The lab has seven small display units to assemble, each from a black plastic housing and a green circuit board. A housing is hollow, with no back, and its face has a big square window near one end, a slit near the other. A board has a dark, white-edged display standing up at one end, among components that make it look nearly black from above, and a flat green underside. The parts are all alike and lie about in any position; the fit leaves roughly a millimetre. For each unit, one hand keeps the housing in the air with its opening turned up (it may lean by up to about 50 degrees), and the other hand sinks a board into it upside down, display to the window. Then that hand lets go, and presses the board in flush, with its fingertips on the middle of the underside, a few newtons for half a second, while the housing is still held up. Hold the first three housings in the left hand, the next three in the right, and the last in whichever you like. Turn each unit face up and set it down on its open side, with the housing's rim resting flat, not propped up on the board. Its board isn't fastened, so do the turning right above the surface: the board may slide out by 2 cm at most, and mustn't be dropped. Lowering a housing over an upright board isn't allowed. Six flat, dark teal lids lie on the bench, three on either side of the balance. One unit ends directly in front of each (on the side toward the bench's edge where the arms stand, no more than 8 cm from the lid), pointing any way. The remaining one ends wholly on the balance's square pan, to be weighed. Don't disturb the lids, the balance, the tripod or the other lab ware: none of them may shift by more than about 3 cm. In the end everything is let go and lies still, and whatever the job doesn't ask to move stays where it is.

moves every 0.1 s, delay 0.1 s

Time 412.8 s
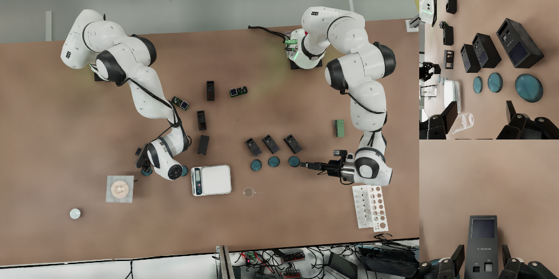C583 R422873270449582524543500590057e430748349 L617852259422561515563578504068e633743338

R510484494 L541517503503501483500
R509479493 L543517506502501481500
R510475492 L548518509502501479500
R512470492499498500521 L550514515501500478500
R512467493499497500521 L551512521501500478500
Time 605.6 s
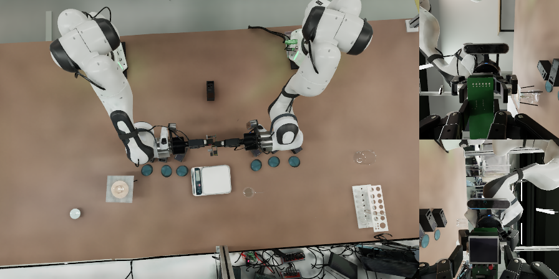C583 R509808280599500511500400500065e404725351 L510809278400501491500600503035e607725363

L502500499
hold
hold
hold
hold
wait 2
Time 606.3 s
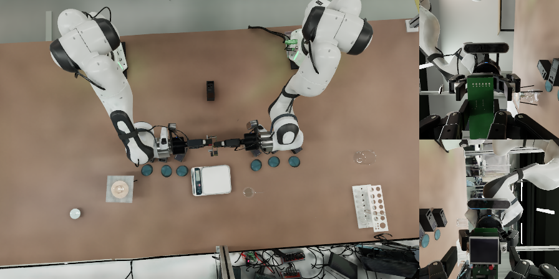C583 R509809280599500511500400500074e404725351 L510809278400501491500600503035e607725363

hold
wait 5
R498500501
R493500500 L500499501
R488500500
R475500498 L502498504497502498490
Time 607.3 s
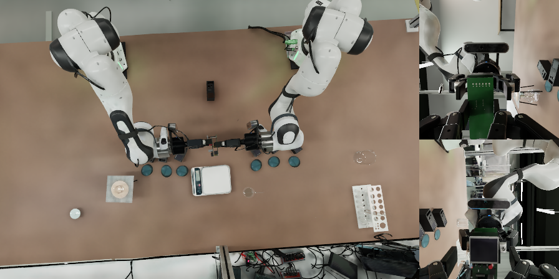C583 R508808280599500511500400500074e403724351 L510809278400501491500600504035e608725364

R464499497 L503496508493504496490
R456499500499499499500 L506494514487507491490
R452499504499497499500 L509492520482509487490
R464503516495492500500 L510490525479510485490
R477507527491487501500 L510487528477511484490
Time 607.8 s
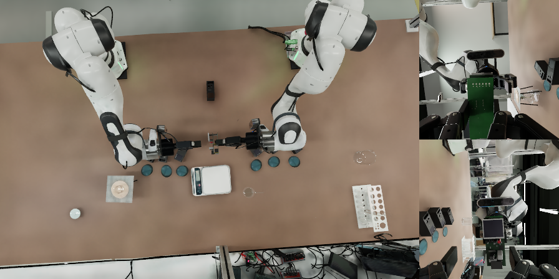C583 R495810279599503512503400500074e400723351 L511806280400506496506600494035e610722366

R493513537487483502500 L508487531476512484490
R504517543484480502500 L506487531475512484490
R508519544482479503500 L505487530475512484490
R511520543481478503500 L504488529475511484490
R511520541480478504500 L503488528474511484490
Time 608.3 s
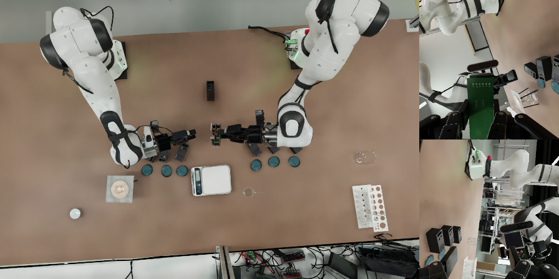C583 R491816292594512531507402516074e398722351 L514800289403524504521592467035e616716376

R511520539479479504500 L502487526474511484490
R510521536479480505500 L502488524474511485490
R509520535478480505500 L501488522474512485490
R507518535478480505500 L500490519474512484490
R506516534478480505500 L500492517474512484490
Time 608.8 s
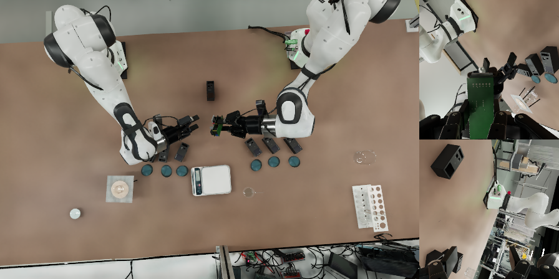C583 R493823307582529550507409541074e401722354 L514793297409542506530574440035e623711386

R504514534478481505500 L500493514475512484490
R503512533478481504500 L500494512475511484490
R502511533478480504500 L501495509475511483490
R500511534479480504500 L501495507475511483490
R497510534480480504500 L501495506476511483490
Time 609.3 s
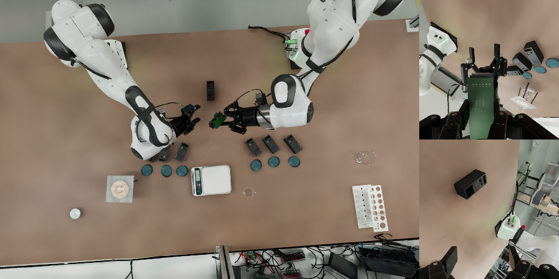C583 R494829319565550557502424564074e401719360 L514790302419559502533547418035e628709393

R496510534480480503500 L501495505477511483490
R494509532480480503500 L501496504477511483490
R494508532480479502500 L501496503477511483490
R493507531481479502500 L501497502479510485490
R493507530481478502500 L501498502481509487490
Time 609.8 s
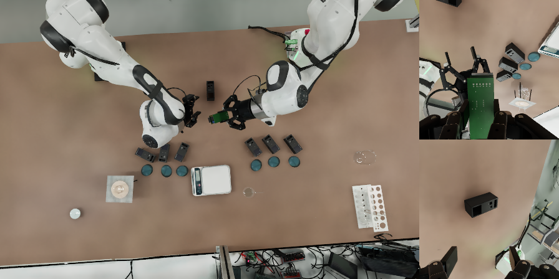C583 R492832328549567556490440580074e398716366 L515787304431572495528520406035e630709397

R493508529481479502500 L501500500487506490490
R493508528481479502500 L500501499491504493490
R493508528481479501500 L500502498494502495490
R493508527481478501500 L500503497495502496490
R493509526481478502500 L500503497496501497490
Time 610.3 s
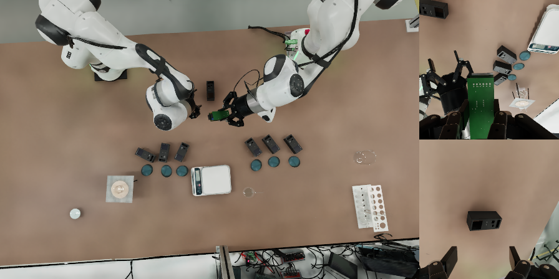C583 R491835337530584546470463588074e394714373 L515786305438577489522504403035e632709399

R493509525482478502500 L499503497497501497490
R495510525482479502500 L499502497498501498490
R496511524482480503500 L499502498
R497513524481480503500 L498502498
R498514524481481504500 L498501498
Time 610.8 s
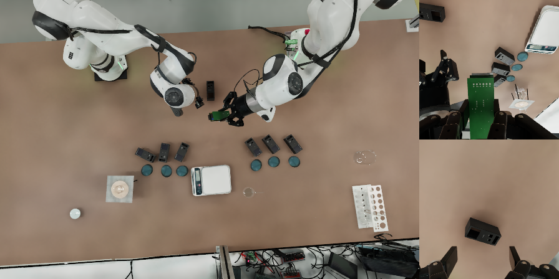C583 R490837343519593531449483584074e391712377 L515786305439579487521501402035e632709399

R499515524481481504500 L498501498
R500515523482482505500 L498501498
R501517522482482505500 L499501498
R502518521482482505500 L499501498
R503519520481482506500 L499501498
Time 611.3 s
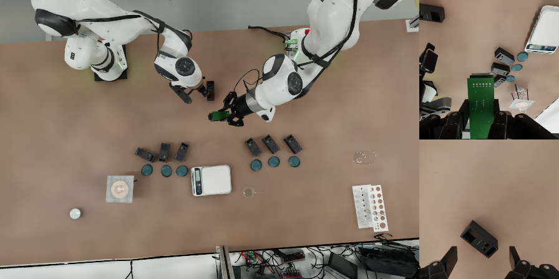C583 R492841350510599505429503570074e390712381 L515786305440579487521500402035e632709399

R505521520481482507500 L499500498
R507524519481482508500 L499499498
R509526518482482509500 L499499498
R511529517482482510500 L499498498
R514529515482482510500 L499498499
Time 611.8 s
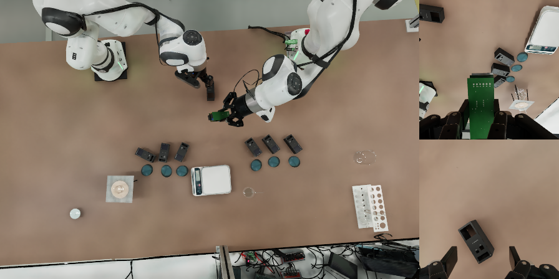C583 R494845357506598481414514549074e393712383 L515787304440579487521500402035e631709399

R516529514482482511500
R516529513482482513500
R517529512482482514500
R517528511483483513500e546521504
R514524507486488511500e538518502
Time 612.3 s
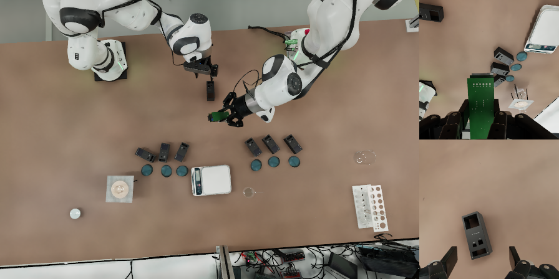C583 R499851363505592461404514522074e403715386 L515786304440579487521500402035e631709398

R512522505489490510500
R510520502490492510500
R508518500491492510500
R507517501492493509500
R505516501493494508500
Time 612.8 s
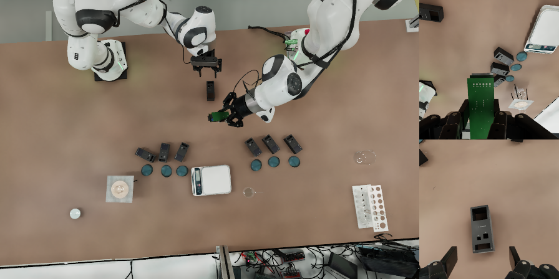C583 R503856367504587450401509507074e411719387 L515786304440579487521500402035e631709398

R505515502493494508500
R504515502493494508500
R504515502493494508500
R503513501494496508500
R501512500495497507500
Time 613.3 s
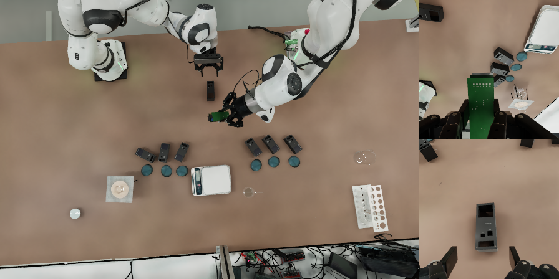C583 R505858368505584445400506499074e415721388 L515786304440579487521500402035e631709398

R501511499496498506500
R500510498497498506500
R499509497498499506500
R498508497498499506500
R498508497498499506500
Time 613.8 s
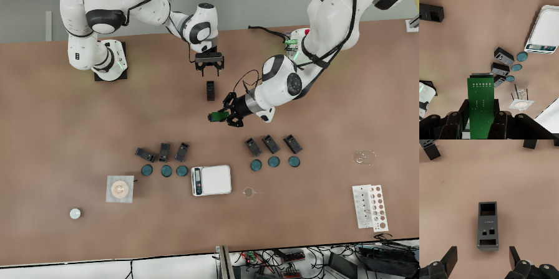C583 R505859369505583444400505498074e416722389 L515786304440579487521500402035e631709398

R497509497498499506500
R498509498498500505500
R499507500499500503500
R500504501
hold
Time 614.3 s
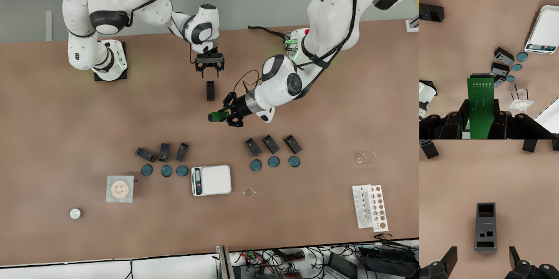C583 R505861368502582442400500497074e418724389 L515786304440579487521500402035e631709398

hold
R499497501
R498498501
R498498501
R498498500
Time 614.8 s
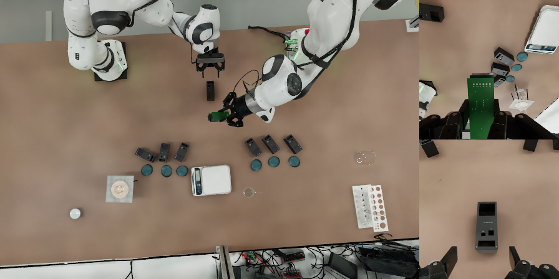C583 R505861368502582442400500497074e419724389 L515786304440579487521500402035e631709398

R498498500
R498498500
R498498500
R498498500
R498498500
R498498499
R498499499
R497499499
R498500499
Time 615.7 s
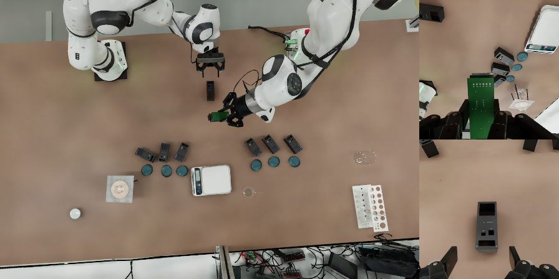C583 R505861368502582442400500497074e419724389 L515786304440579487521500402035e631709398

hold
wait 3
R501503496
R501506493
R501513485
R502519479
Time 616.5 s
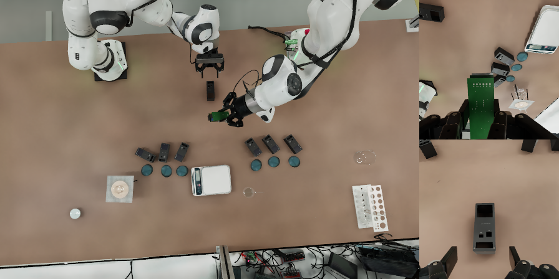C583 R504861367501581442400499498074e419724389 L515786304440579487521501402035e631709398

R504525476
R507529476
R508531478
R509530482
R510525489
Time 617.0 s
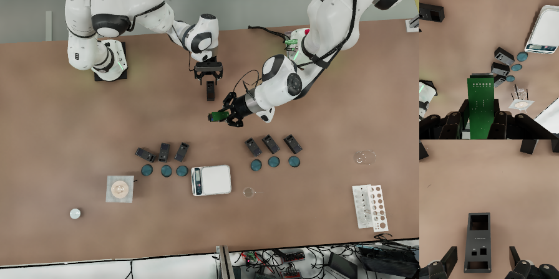C583 R503866359500581442400498498074e421726387 L515786304440579487521501402035e631709398

R511522492
R512519493
R513518493
R513518492
R513517494
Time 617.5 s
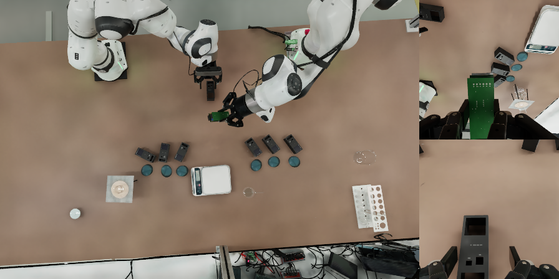C583 R502870356499581442400497497074e423728386 L515786304440579487521501402035e631709398

R513517494
R513517494
R513517494
R512516495
R512514497
